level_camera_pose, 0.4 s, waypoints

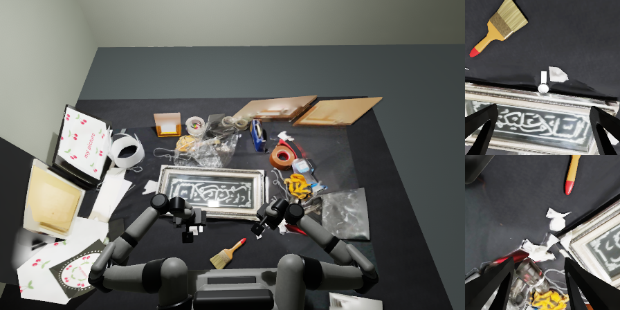R 159 1200 447, -4 100 -6, -75 1 66, 50. L -168 1187 436, 4 100 -3, -100 4 -5, 89. Camera 1462, 0 83 56, 100 -1 0
R540800362496600494425501566050 L458797359504600497400504495089

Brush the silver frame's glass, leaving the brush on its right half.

R524835362460586469439501580054
